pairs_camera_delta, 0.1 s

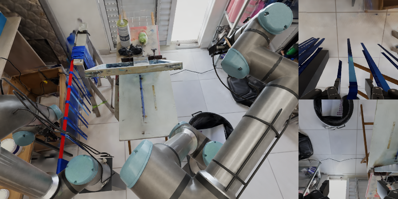R 308 -192 740, -1 3 100, -100 8 -2, 88. L -539 213 1071, 36 43 82, -8 -87 49, 50. Camera 989, -3 -49 -87

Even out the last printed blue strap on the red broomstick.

R: grip=+1 | L: position x=+18 y=+32 z=+58 rotation rx=-0.1 ry=+0.1 rz=-0.3 grip=-1
